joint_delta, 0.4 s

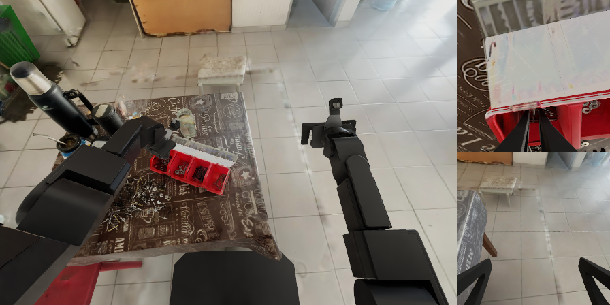R joints -7 8 1 -85 -1 -1 35, 612 -267 188, 83 -8 -55, -2 -99 13, 99. L joints 33 -16 -26 38 17 -27 -65, 586 262 43, -1 1 -100, -53 -85 0, 11. Torso joints 0. Base. Camera 219 25 704, 50 0 -87, 0 -100 0

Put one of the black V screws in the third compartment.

L500500500505503498487501 B500500500
